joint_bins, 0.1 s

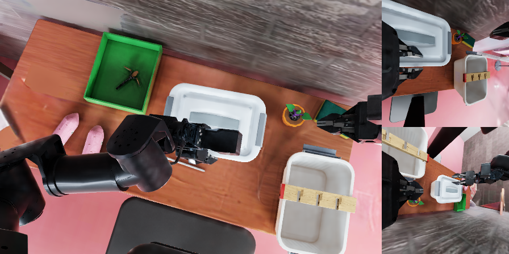R joints -29 -51 38 -85 -15 1 78, 431 -224 216, -12 72 -68, 99 16 0, 0. L joints -20 29 -58 -125 -20 71 -60, 314 6 146, 4 -47 -88, -100 -8 0, 30. Camera 203 27 1049, 17 5 -99, 27 -96 0

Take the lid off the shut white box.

128 128 128 128 128 128 128 0 128 128 128 127 128 129 127 64
